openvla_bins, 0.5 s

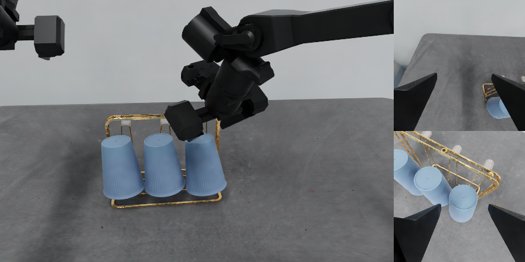R 20 -1 704, -27 53 80, 83 -30 48, 75. L -312 -133 665, -6 22 97, 100 -5 7, 86. Camera 491, 0 -89 -45

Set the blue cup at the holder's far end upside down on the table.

117 145 158 129 125 130 223 128 128 128 128 128 128 255
